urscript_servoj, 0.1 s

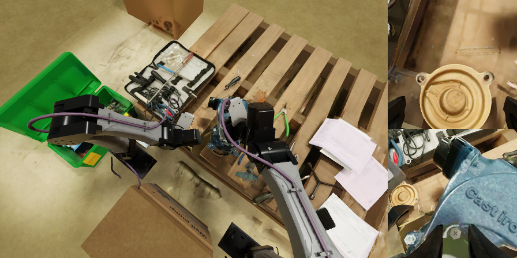R joints 45 98 80 -30 -13 -13, 308 45 200, 31 61 -73, 89 -46 0, 22. L joints -48 81 31 -25 -29 -58, 220 188 34, 51 16 -84, 25 -97 -2, 89. Camera 56 5 768, 26 20 -95, 61 -79 0
servoj([0.7785, 1.7181, 1.4011, -0.5262, -0.2242, -0.2348]) # right
rq_move(192) # right
servoj([-0.8376, 1.4099, 0.5368, -0.4366, -0.5088, -1.0188]) # left
rq_move(2) # left

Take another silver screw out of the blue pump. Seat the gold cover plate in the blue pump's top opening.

servoj([0.7813, 1.7135, 1.3861, -0.5063, -0.2199, -0.2306]) # right
rq_move(190) # right
servoj([-0.8368, 1.4291, 0.5132, -0.3699, -0.5346, -1.0200]) # left
rq_move(0) # left
